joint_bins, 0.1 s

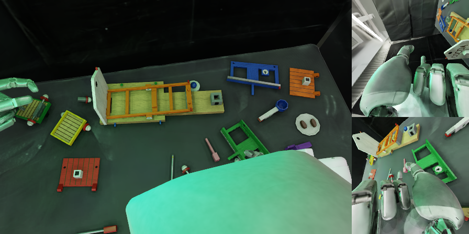R joints -15 -62 73 115 95 -42 -15, 329 -157 84, 88 41 -24, 45 -89 11, 22, tips -45 -79 197, -43 -109 197, -25 -78 97, -5 -81 91, 14 -86 82. L joints 27 -66 71 81 -28 41 -13, 479 312 312, -1 -99 -13, 83 6 -56, 38, tips -49 71 197, -48 118 197, -27 76 99, -5 78 94, 13 84 84. Camera 159 60 799, 41 -7 -91, -17 -98 0

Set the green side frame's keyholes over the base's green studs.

137 121 115 121 147 126 127 59 128 128 128 128 128 128 128 128 128 128 128 128 128 128 128 128 128 128 128 128 128 128 108 128 128 128 128 128 128 128 128 128 128 128 128 128 128 128
